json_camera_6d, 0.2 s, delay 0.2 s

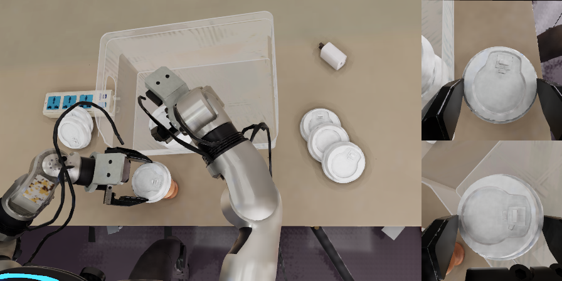R -79 -35 680, -41 11 91, 69 -61 39, 76. L -127 76 656, 80 20 56, -6 97 -25, 70. Camera 705, -22 -26 -94
{"right": {"position": [-0.079, -0.035, 0.680], "rotation": [-0.597, -0.783, -0.175, 0.690, -0.612, 0.387], "gripper": 0.076}, "left": {"position": [-0.127, 0.076, 0.656], "rotation": [0.592, -0.170, -0.788, -0.060, 0.965, -0.254], "gripper": 0.070}}

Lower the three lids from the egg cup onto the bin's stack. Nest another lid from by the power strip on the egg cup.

{"right": {"position": [-0.079, -0.037, 0.708], "rotation": [-0.566, -0.806, -0.176, 0.719, -0.586, 0.373], "gripper": 0.072}, "left": {"position": [-0.112, 0.086, 0.681], "rotation": [0.601, -0.184, -0.778, -0.065, 0.958, -0.278], "gripper": 0.068}}
